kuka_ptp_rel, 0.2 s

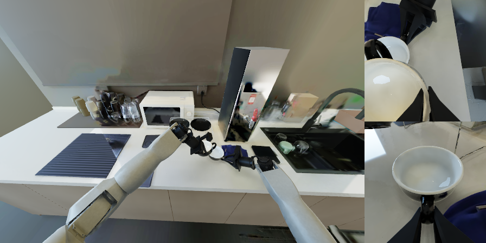R joints -4 -26 3 93 -5 -21 57, 607 -219 36, 51 74 -43, 82 -57 0, 15. L joints 43 26 -48 -93 2 40 72, 566 -67 146, -8 -68 -73, -100 8 3, 6. Torso joints -240. Base. Camera 152 60 670, 81 0 -59, -1 -100 -1

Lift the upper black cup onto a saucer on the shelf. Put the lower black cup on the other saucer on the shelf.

R: PTP_REL {A1 0.09, A2 -0.05, A3 -0.26, A4 0.76, A5 0.24, A6 -1.65, A7 0.14}
R: GRIP(0.0)
L: PTP_REL {A1 2.88, A2 5.24, A3 -0.05, A4 -3.20, A5 -0.67, A6 -0.11, A7 4.70}
L: GRIP(0.0)
